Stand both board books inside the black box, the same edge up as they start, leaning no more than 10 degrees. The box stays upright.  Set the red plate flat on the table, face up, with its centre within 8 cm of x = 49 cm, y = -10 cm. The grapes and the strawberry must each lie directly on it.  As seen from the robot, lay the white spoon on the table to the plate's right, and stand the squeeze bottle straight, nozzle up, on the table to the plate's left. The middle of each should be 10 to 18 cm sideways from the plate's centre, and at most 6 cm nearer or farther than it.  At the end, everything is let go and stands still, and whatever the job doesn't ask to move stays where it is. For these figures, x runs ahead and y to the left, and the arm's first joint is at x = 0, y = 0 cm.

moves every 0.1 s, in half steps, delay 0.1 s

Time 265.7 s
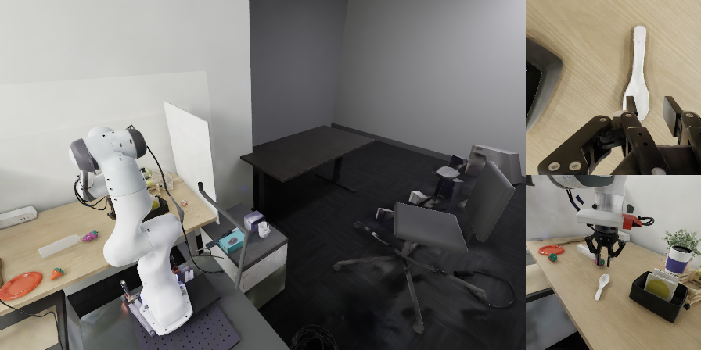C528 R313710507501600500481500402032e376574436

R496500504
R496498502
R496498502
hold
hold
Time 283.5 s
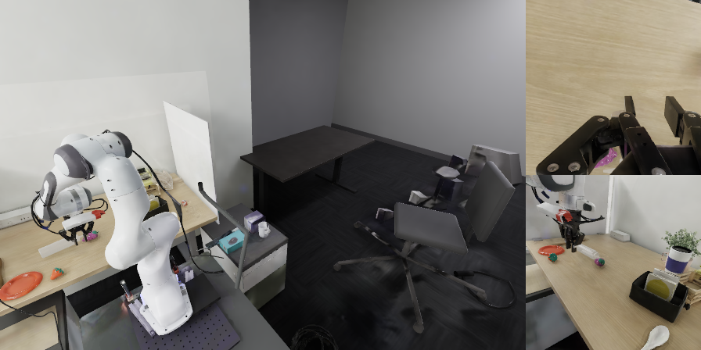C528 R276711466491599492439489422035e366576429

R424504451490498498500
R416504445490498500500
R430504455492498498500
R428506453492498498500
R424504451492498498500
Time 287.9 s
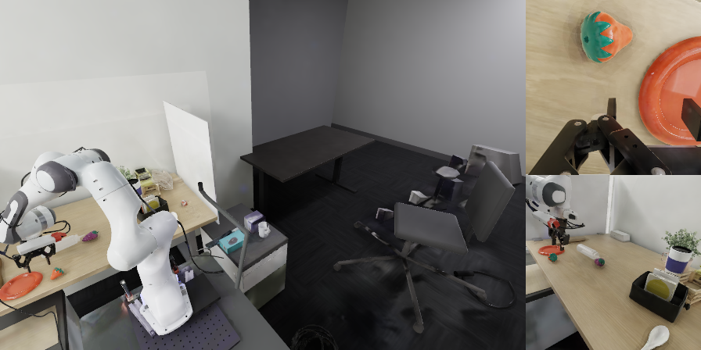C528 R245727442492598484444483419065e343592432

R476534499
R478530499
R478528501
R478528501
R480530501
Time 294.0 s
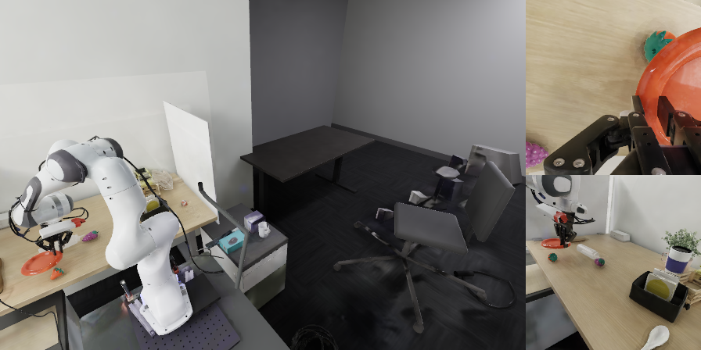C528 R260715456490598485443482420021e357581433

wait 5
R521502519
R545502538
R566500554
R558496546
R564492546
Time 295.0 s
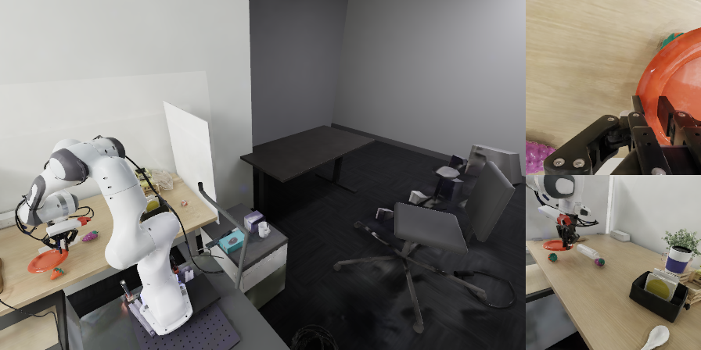C528 R267717462490598485443482420021e359581434

R568492543
R576492549
R561492538
R564492542
R568494543
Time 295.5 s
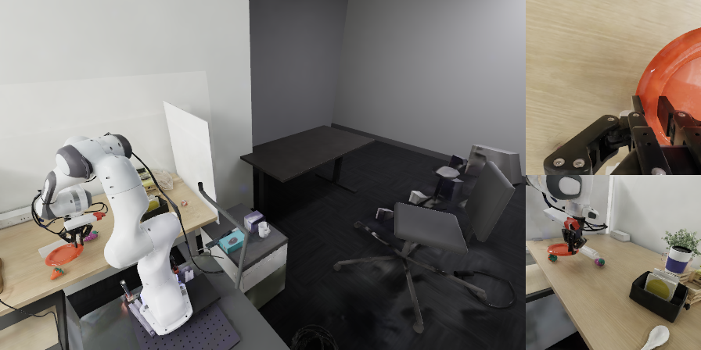C528 R278717471490598484443482420021e364578435

R576494551
R560494540
R562494542
R564494542
R574494549
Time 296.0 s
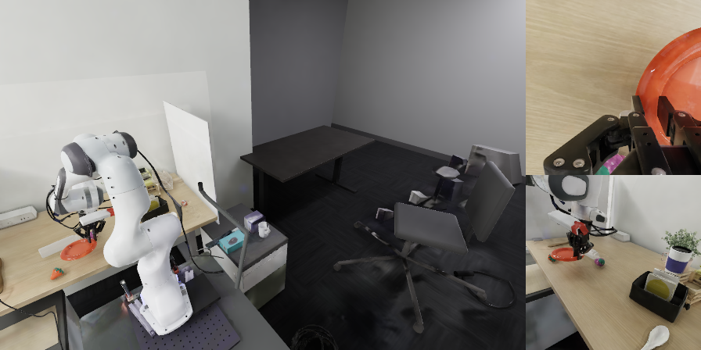C528 R290718480490598485443482420021e368577436

R560492540
R562492542
R564492544
R572494549
R557492538
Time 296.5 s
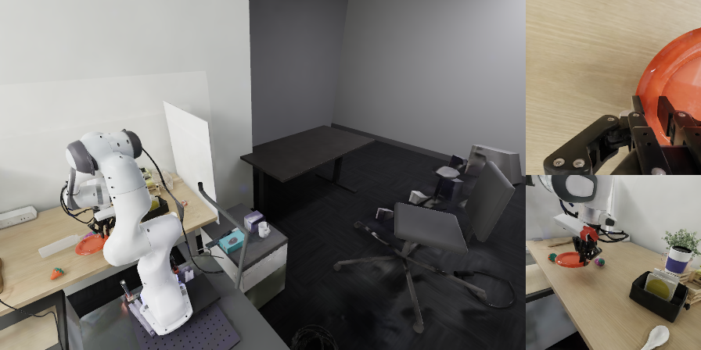C528 R300718489490598485443482420021e372576438

R562492540
R564492540
R572492547
R557492536
R561492536
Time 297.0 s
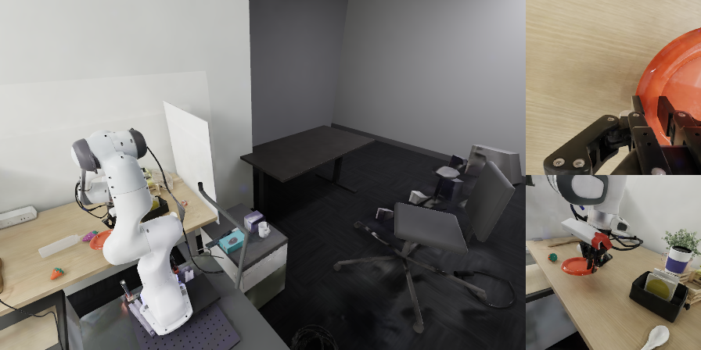C528 R313719499489599486443483420021e375576440

R563492538
R572492543
R557490532
R561492534
R563492538
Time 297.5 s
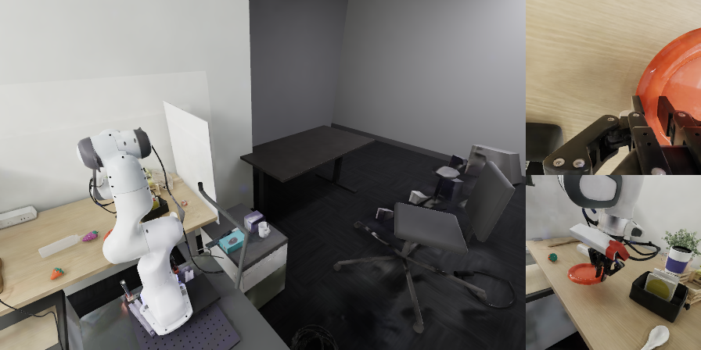C528 R323719507489599487443483420021e378576442

R570494545
R555494536
R556496540
R556500546
R564504554
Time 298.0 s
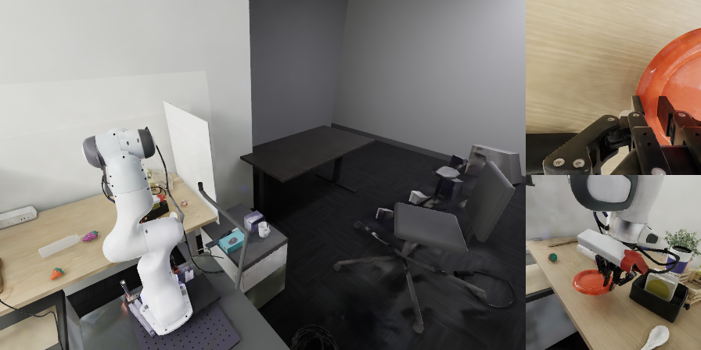C528 R335719514489599487443483420021e380576444

R550504544
R552514548496498498490
R554520550496496496490
R556524554496496496490
R548522546496496496490
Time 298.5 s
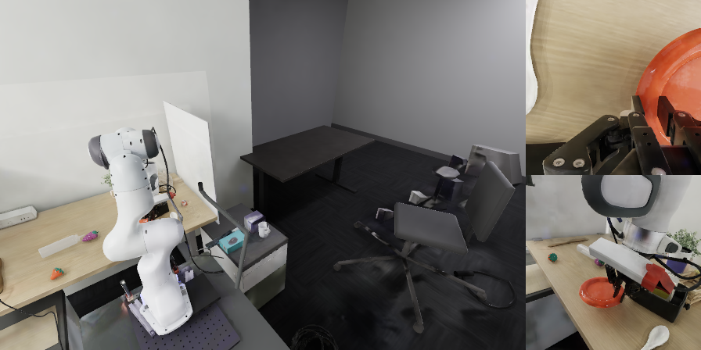C528 R346721522489599488442484420021e382577447

R535530537496498498490
R523536527494498498490
R515538523
R511538522
R507532522
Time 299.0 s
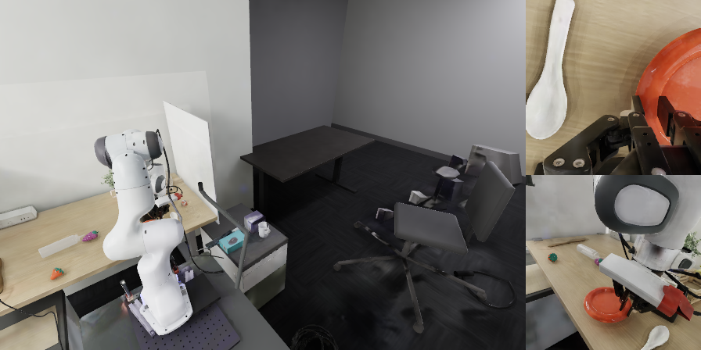C528 R351727525490598486443483420021e382580453

R505528522
R505524522
R505522522
R505522522
R505520520
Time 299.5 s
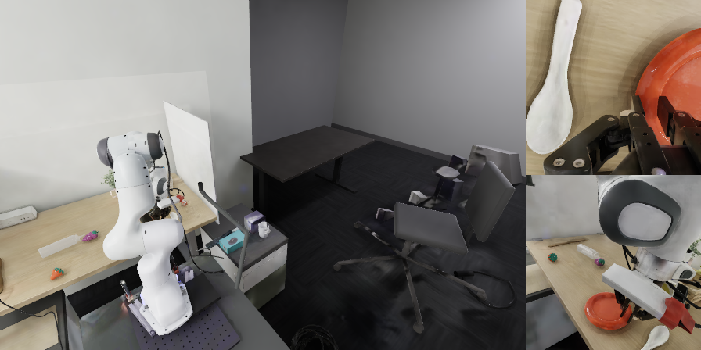C528 R353731526490598485443482420021e381583456

R503514518
R501510518
R499506516
R499504516
R499504514
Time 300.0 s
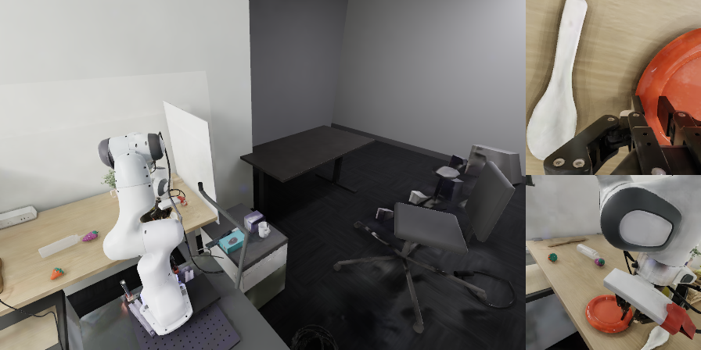C528 R353732527490598485443482420021e381584458

R499504514
R498504512
R500504508
R500502504
hold
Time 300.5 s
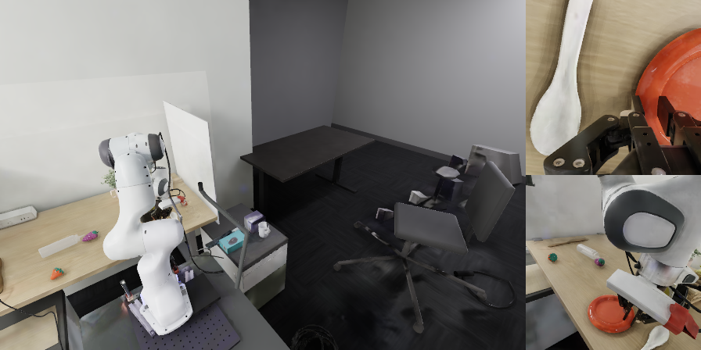C528 R353733529490598485443482420021e381585458

hold
hold
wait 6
R500498498500498500515
R500498498500498500515
R500498498500500500515
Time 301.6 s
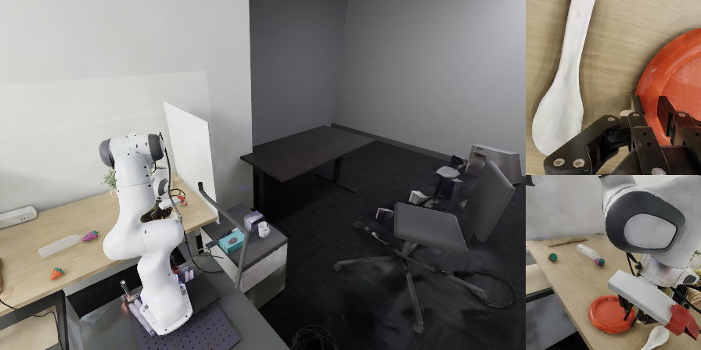C528 R353733529490598485443482419032e381585459

R502498498500500500509
hold
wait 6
R492454494502490500500
R484410491504478500500
R449388482506466498500
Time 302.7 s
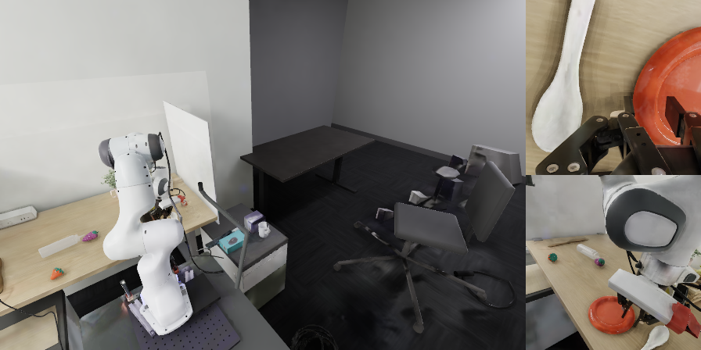C528 R351727529490598485448482416036e381582455

R425384471508456498500
R413414463508456496500
R410446461508458496500
R419472465508460496500
R451492478506472496500
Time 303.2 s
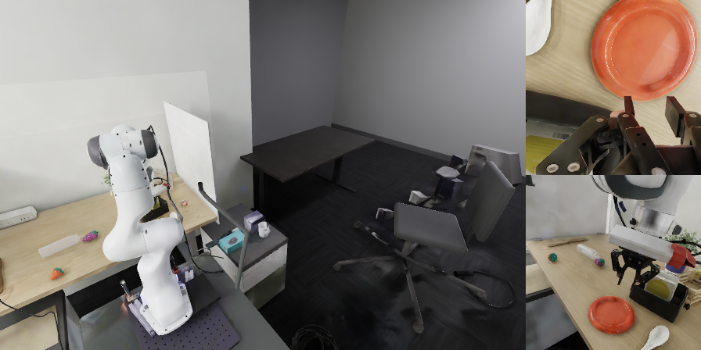C528 R333712523493599487471486405036e380577446

R453498482506474496500
R445498486506472496500
R429494485508468496500
R442494492506474496500
R434496492508474498500
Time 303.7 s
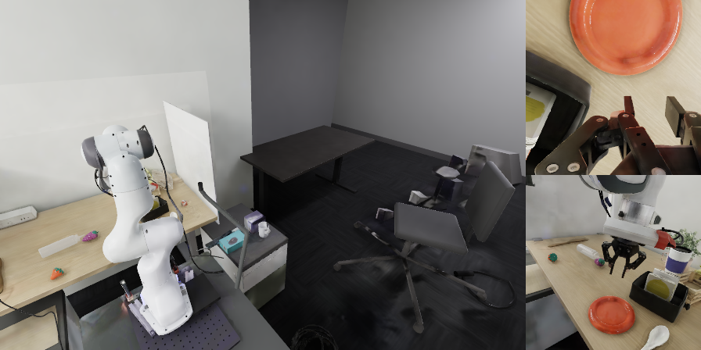C528 R321711517495599489487488402036e377577443

R430498493508472498500
R420500491508468498500
R436504498506474496500
R430506499506474496500
R426510499506472496500
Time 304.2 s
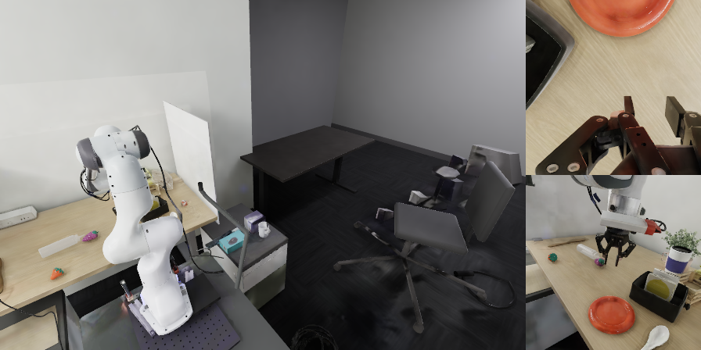C528 R309709512497600491504491400036e374577442

R414510495506468498500
R430510499506474498500
R426510497506474498500
R422510497506472496500
R410508495506468496500
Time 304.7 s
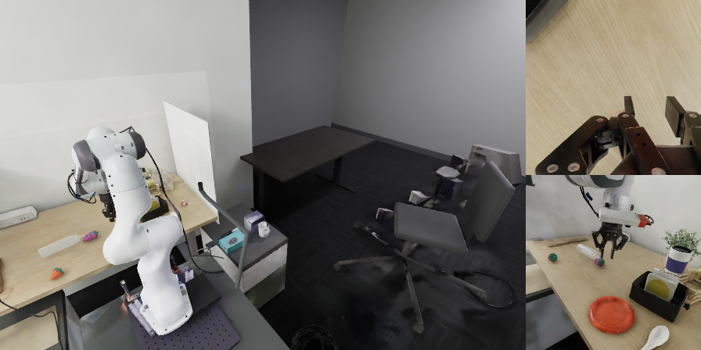C528 R297708509498600494519494402036e370579443

R428510499506474496500
R424510499506474498500
R420510499506472498500
R414510497506470498500
R426510499504476498500
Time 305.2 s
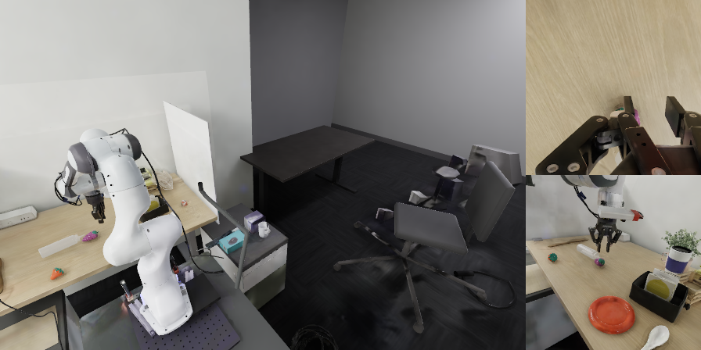C528 R282707504499600496537497407036e365581444

R432512501504478498500
R440512504504480498500
R444512506506482498500
R448512508504484498500
R454512508504486498500
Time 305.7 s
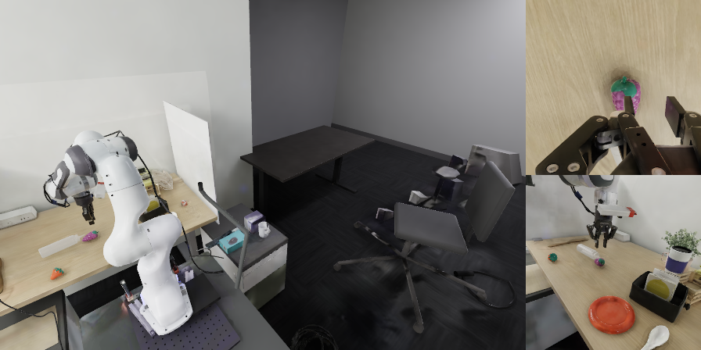C528 R274707502499600498547498412036e362584444

R460512510504488498500
R464512509504490498500
R468512509504492498500
R468512509504492498500
R468512509504492498500
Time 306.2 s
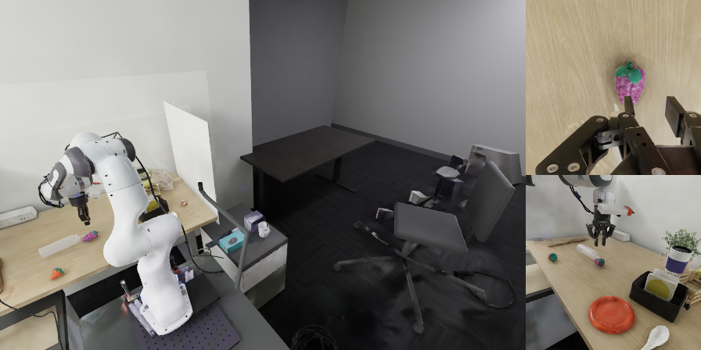C528 R269707501500600499552499415036e359585445

R472512511502492498500
R478512511
R482512513
R487512515
R487512515
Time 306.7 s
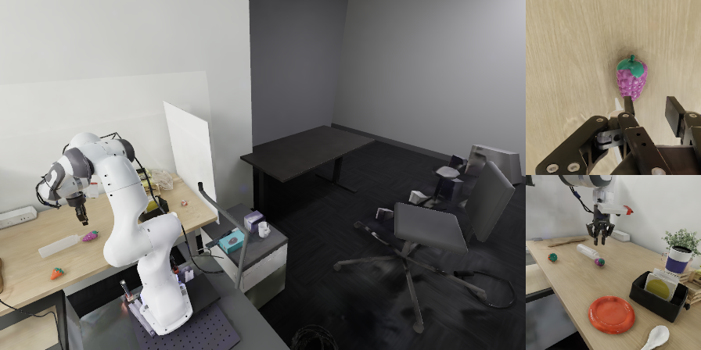C528 R268706500500600498554499416036e358586446

R486512513
R488512510
R492510508
R496506506
hold
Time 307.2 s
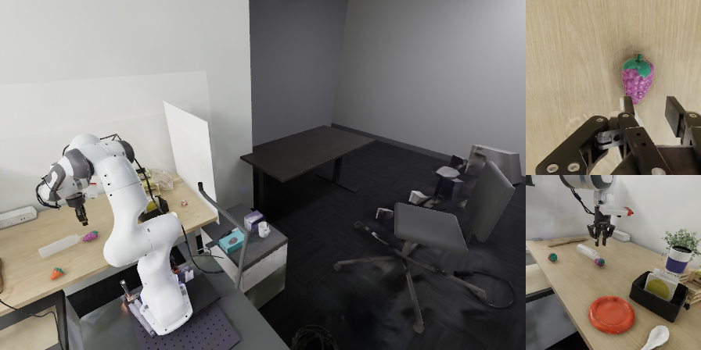C528 R266708502501600499556499417036e357588447

hold
R502496498
R502496496
R502498496
R504498498
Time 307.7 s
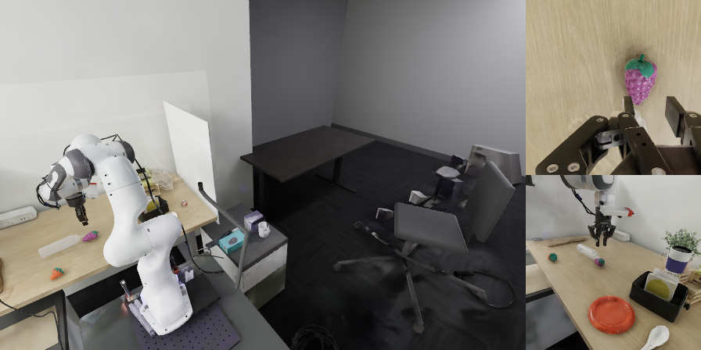C528 R266708502501600499555499416036e357588448

R504498498
R504498498
R504498498
R504498498
R506528500502504500529
R506558500502508500529
R506582500502512502527
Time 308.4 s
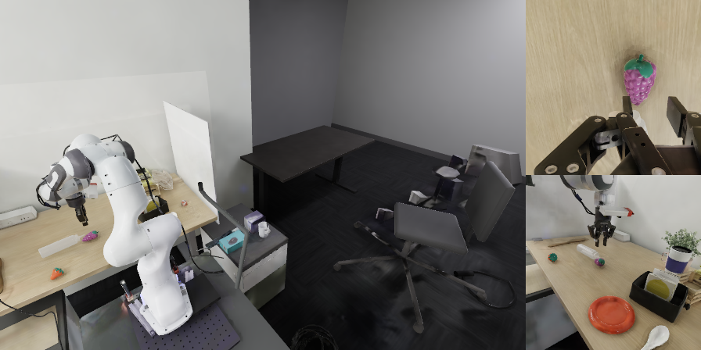C528 R267710502502600499553498415048e356589448

R500582504502510504517
R496580506502506504508
R492570506
R490560506
R488552506
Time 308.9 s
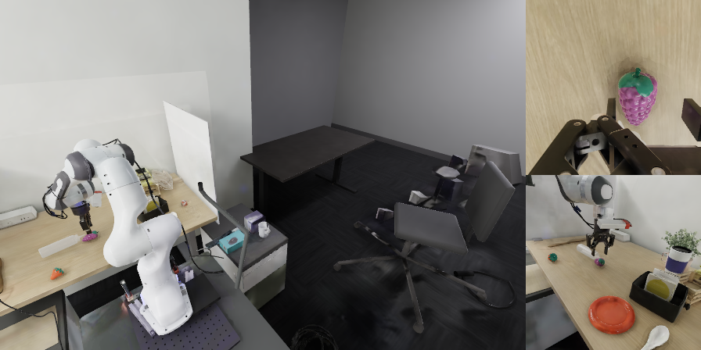C528 R268723501502600498550497413065e354593451

R488544506
R488538508504502504500
R488534508504502504500
R488532508504502504500
R486532511
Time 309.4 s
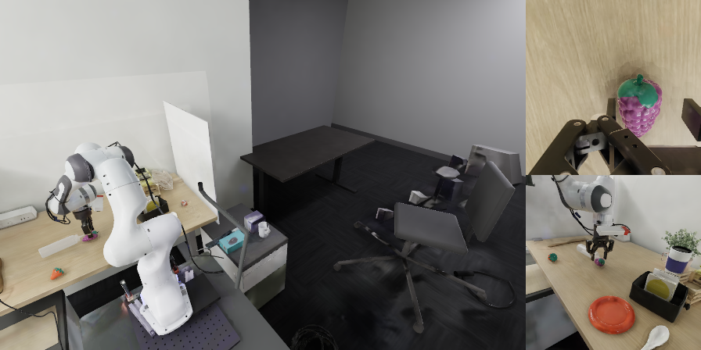C528 R269728501502600498549497413065e352596453

R486532511
R486528511
R486522511
R486516511504500504500
R484512511504500504500
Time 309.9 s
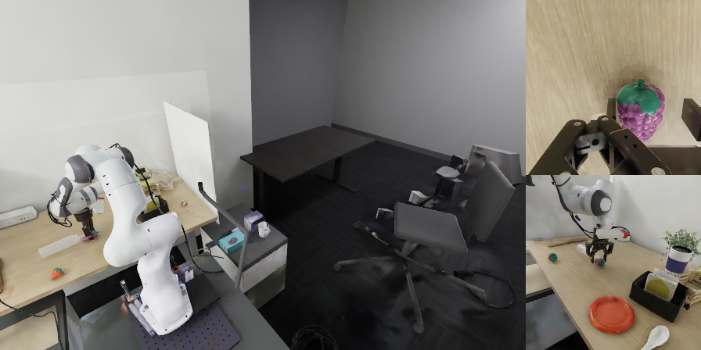C528 R269731501502600498549497413065e351597453

R484512511504500504500
R488510508
R490508506
R494506504
hold
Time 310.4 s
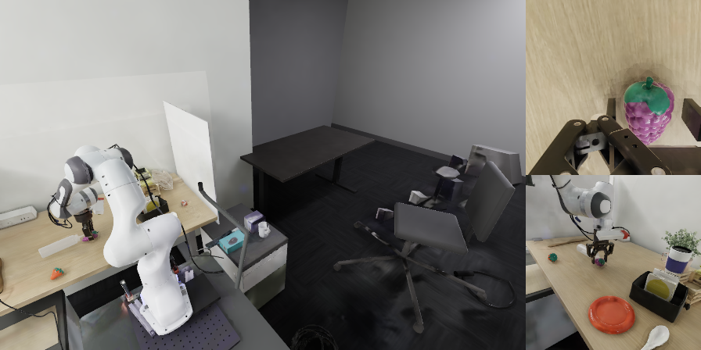C528 R267732502501600500549499413065e350598453

hold
hold
hold
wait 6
R502498498500500500460
R502498498500500500460
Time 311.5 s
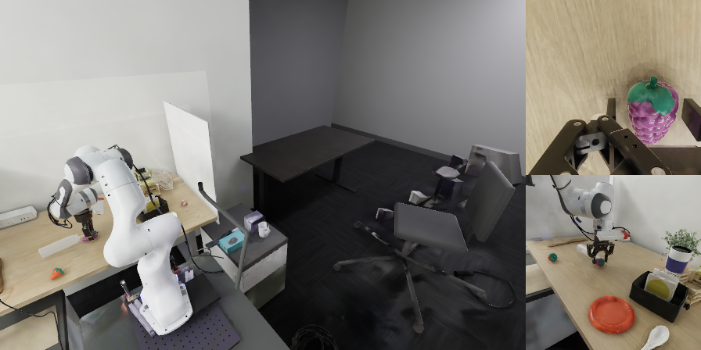C528 R267732502500600500549500413058e350598453

R502498498500500500460
R502498498500500500460
R502498498500500500460
R502498498500500500460
R502498498500500500460
